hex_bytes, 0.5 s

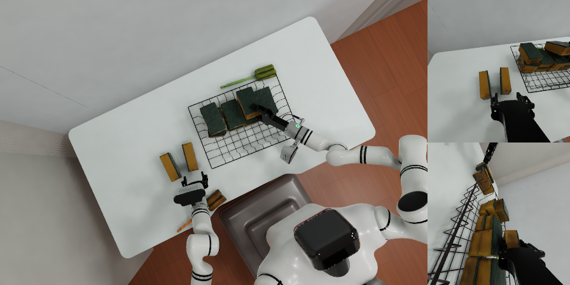R 151 1100 212, -81 29 51, -13 -94 32, 42. L -77 1133 -39, -16 81 56, 96 0 27, 61. Camera 1225, 0 100 8, 100 0 0

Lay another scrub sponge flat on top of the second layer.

87979175A7FA7FF7E7012800800800800800800000
